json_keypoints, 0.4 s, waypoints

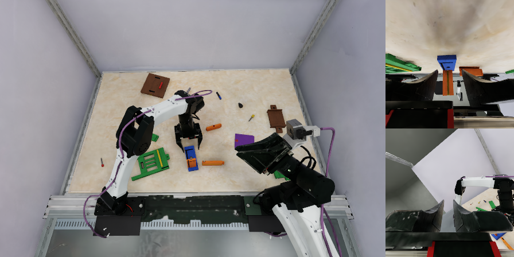R 92 -137 377, 33 80 50, 81 2 -58, 24. L 247 15 39, -31 -8 -95, 17 -99 2, 65. Camera -108 -19 862, 48 3 -88, 0 -100 -3
{"right": {"points": [51.5, -233.2, 317.2, 73.8, -137.7, 389.7, 109.3, -136.6, 364.1]}, "left": {"points": [284.7, 23.7, 152.5, 254.5, -27.3, 39.9, 240.0, 56.5, 37.9]}}

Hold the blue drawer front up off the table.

{"right": {"points": [51.4, -233.3, 317.5, 73.8, -137.8, 390.0, 109.6, -136.8, 364.3]}, "left": {"points": [282.8, 25.3, 150.5, 250.4, -24.4, 37.7, 235.1, 59.8, 37.5]}}
